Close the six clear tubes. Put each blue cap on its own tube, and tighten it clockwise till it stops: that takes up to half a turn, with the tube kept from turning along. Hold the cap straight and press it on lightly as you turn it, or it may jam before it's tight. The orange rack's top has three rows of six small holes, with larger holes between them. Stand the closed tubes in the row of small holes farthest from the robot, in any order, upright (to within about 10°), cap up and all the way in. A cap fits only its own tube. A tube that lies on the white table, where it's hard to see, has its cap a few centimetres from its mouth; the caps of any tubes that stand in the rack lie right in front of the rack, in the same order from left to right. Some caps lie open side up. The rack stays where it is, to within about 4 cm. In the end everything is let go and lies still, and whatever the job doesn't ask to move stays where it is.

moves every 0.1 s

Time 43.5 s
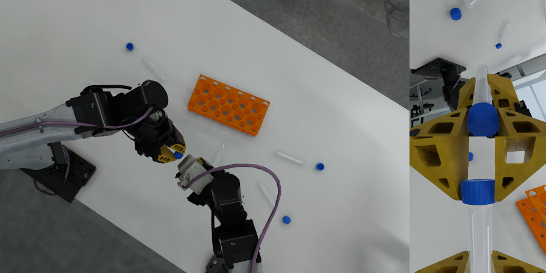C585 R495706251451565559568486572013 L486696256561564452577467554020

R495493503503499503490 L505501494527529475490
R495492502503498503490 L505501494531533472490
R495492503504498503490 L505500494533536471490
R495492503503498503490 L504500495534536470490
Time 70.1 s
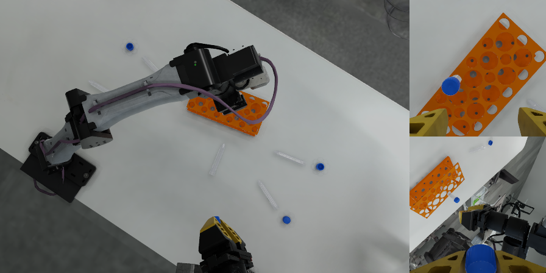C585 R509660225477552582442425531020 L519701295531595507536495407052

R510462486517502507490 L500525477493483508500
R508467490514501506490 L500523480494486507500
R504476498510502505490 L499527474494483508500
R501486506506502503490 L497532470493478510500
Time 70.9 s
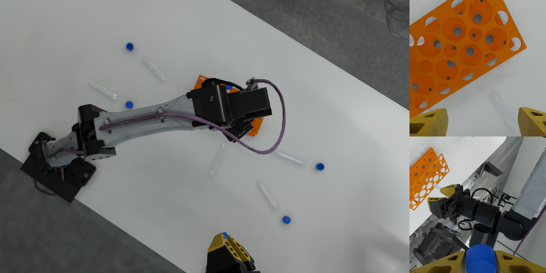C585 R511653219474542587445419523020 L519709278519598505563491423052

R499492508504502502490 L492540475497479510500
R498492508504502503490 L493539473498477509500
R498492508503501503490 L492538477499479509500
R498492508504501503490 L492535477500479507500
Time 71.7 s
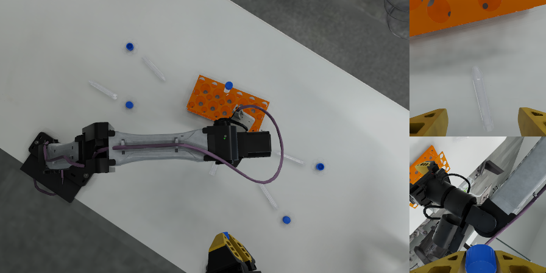C585 R512653219475542587445419523020 L516722263507600507585498447052

R496492507504501503490 L493524494502490504500
R497492507504501503490 L493523496502492504500
R498492508503501503490 L493521497502493504500
R498492508503501503490 L493519497502494504500
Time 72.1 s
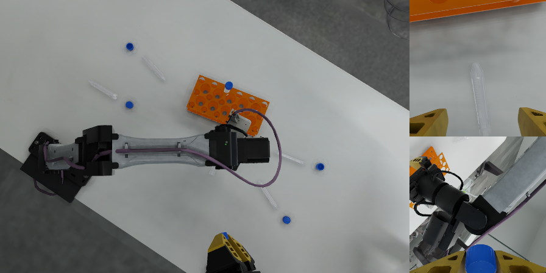C585 R511653219475542587445420523020 L515726261505600507588499453052

R497492508504501503490 L493518496502495504500
R496491507504500503490 L492520496502495504500
R496491507504500502490 L492518497502496504500
R496491508504500503490 L493515499502497504500
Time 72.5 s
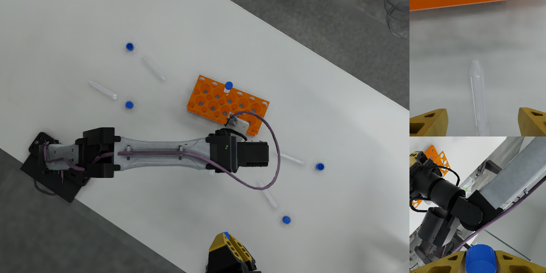C585 R512654219476542587445420524020 L514728260505600508590499456052

R496491507504500503490 L494511500502498503500
R496491507504500502490 L494511501502498504500
R496491507504500502490 L494511501502499504500
R496492508504500503490 L493510501502499504500
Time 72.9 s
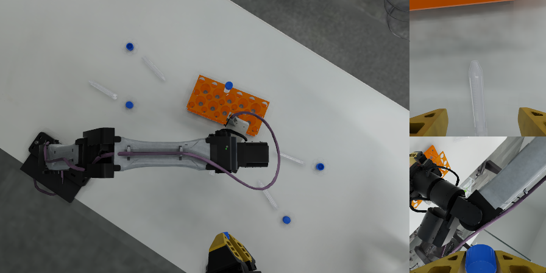C585 R512654219476542587445420524020 L515728260505600508590499457052

R496491507504500503490 L494510501501499504500
R496491507504500503490 L493511501501499504500
R496491507504500502490 L493510501501499504500
R496491507504500503490 L493511501501499504500
R496491508504500503490 L493511501501499504500
R496491508504501503490 L493511501501499504500
R495491507504500502490 L493511501501499504500
R496491507504500503490 L493510501501499504500
R497491508504501503490 L494510501501499504500
R497491508504501503490 L495508500501499503500
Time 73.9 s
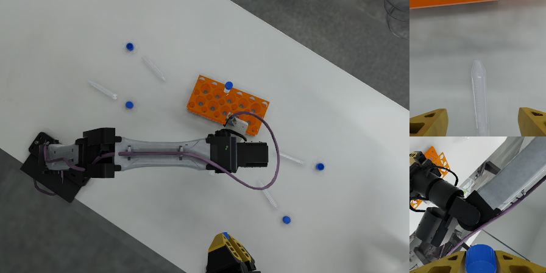C585 R512654219475542587445420523020 L514729260504600508591500457052

R496491508504501503490 L496507500501499503500
R496491508504500503490 L497507500
R497491508504501503490 L497507500
R497491508504501503490 L498507500
R497491508504501503490 L498507500
R496491508504501503490 L498507500
R496491508504500503490 L498507500
R496491508504501503490 L497507500
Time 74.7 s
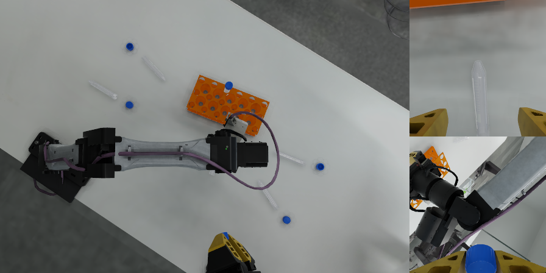C585 R512654219475542587445420523020 L514729260504600509591500458052

R497491508504501503490 L498507500
R496491508504501503490 L498505500
R497491508504501503490 L498504500
R497491508504501503490 L498503500
R497491508504501503490 L498503500
R496491508504501503490 L498503500
R496491508504501503490 L498503500
R497491508504501503490 L498503500
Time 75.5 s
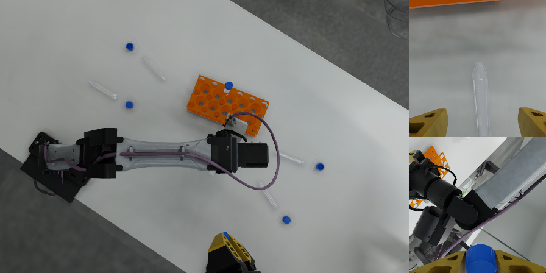C585 R512654219475542587445420523020 L514730260503600509591501458052

R497491508504501503490 L498503500
R497491508504501503490 L499501500
R496491507504500503490
R496491507504500503490
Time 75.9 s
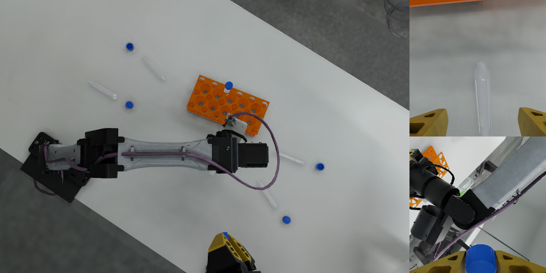C585 R512653219475542587446419523020 L513731260502600509591502458052

R496493507503500502490
R497494507503501502490
R497494506503501502490
R497495506
R498495506
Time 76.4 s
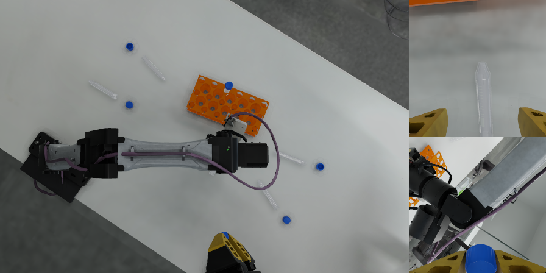C585 R511653220475540588446419522020 L513731260501600509591503458052

R498495506
R498496506
R498496506
R498496506
R498496506 L499509497500499500500
R498496506 L499516495500498500500
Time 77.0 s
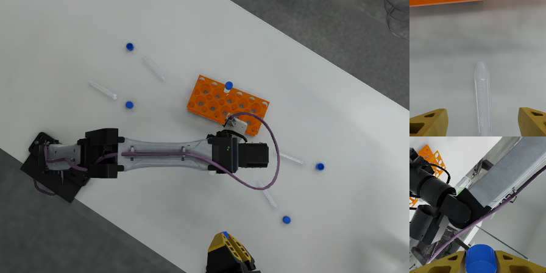C585 R511652220475540588446418521020 L513731260502600509591502458052

R498497505 L498520494
R497499504 L498522495500498500500
R498499504 L500519498
R499499505 L501517499500498499500
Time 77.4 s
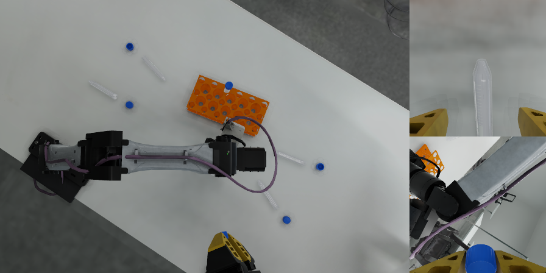C585 R511652220475539589447418521020 L513736258501600509591503460052

R499499505 L501514500
R498499504 L500514500
R498499504 L499514500
R498500504 L498515500
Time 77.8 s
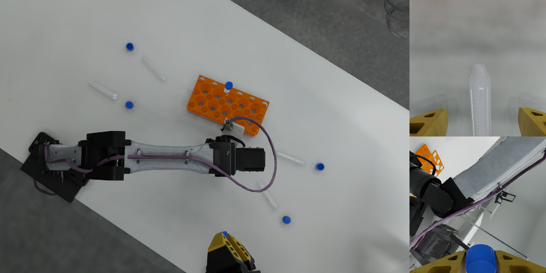C585 R511652220475539589447418521020 L513739258502600509592502461052

R498500504 L498514500
R498499504 L499511500
R498500504 L499508500
R498500504 L499506500
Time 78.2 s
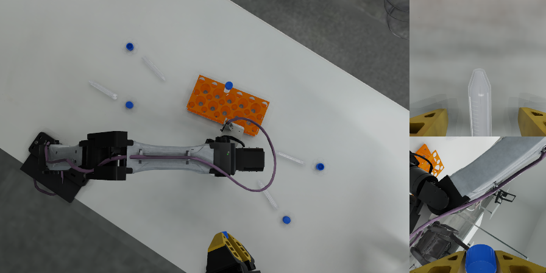C585 R511652220475539589447418521020 L513741258502600509592502461052

R498499504 L498505500
R499500504 L498505500
R499500504 L497505500
R499500504 L497505500
R498500504 L497505500
R498500504 L497505500
R499500504 L497505500
R499499504 L498504500
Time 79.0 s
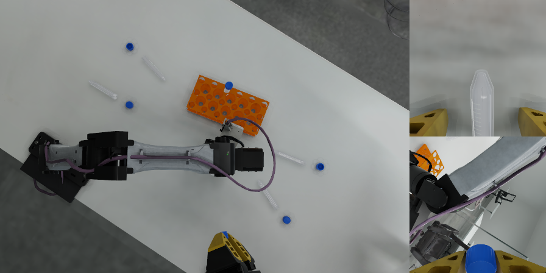C585 R511652220475539589447418521020 L512742258501600509592502461052

R499499504
R498500504
R498500504
R498500504 L500501500500499500492
R499500504 L499501500500499500492
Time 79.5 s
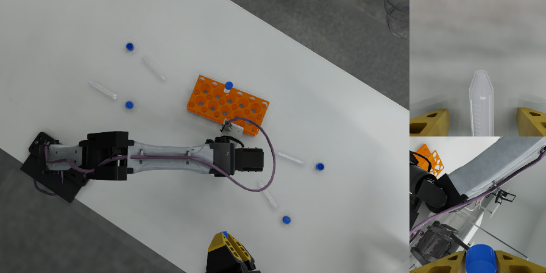C585 R511652220475539589447418521020 L513742258502600509592502461049

R499500504 L499501500500499500484
R498500504 L499501500500500500484
R498500504 L497501500500500501484
R498500504 L496501501500500502484
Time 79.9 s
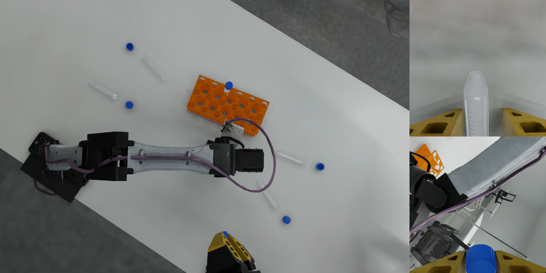C585 R511652220475539589447418521020 L513742258503599510592501461024

R499500504 L496501501500500502484
R499500504 L496501501500500502487
R499500504 L496501501500500502490
R498500504 L496501501500500502491
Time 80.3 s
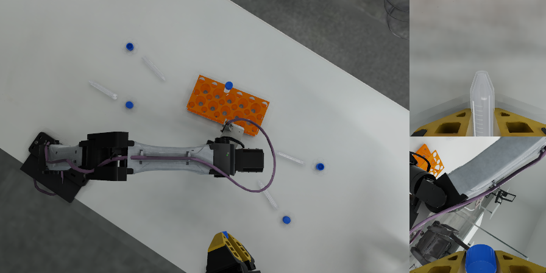C585 R511652220475539589447418521020 L513742258503599510592501461013

R498500504 L496501501500500502495
R498499504 L496501501500500502495
R498499503 L495487501499499502495
R498500502 L494473500498499502490
